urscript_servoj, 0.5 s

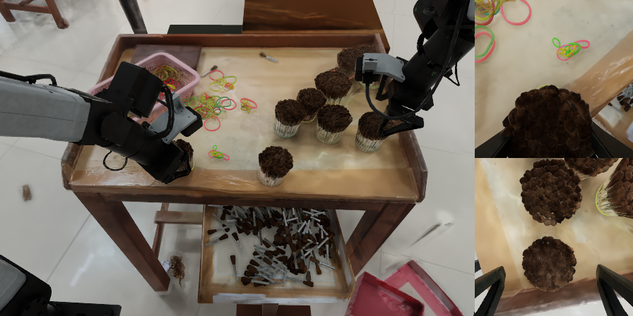R joints 2 116 92 -62 -18 -77, 398 -239 85, 5 31 -95, 99 -17 0, 98. L joints -23 90 42 -16 8 15, 300 157 35, 35 -30 -89, -65 -76 0, 50. Camera -80 -2 554, 61 6 -79, 6 -100 -3
servoj([0.0428, 2.0328, 1.6064, -1.0780, -0.3129, -1.3415]) # right
rq_move(0) # right
servoj([-0.4054, 1.5693, 0.7335, -0.2732, 0.1374, 0.2695]) # left
rq_move(125) # left

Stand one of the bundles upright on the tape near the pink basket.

servoj([0.0430, 2.0332, 1.6028, -1.0780, -0.3157, -1.3424]) # right
servoj([-0.3994, 1.5566, 0.7188, -0.2620, 0.1450, 0.2698]) # left
rq_move(168) # left
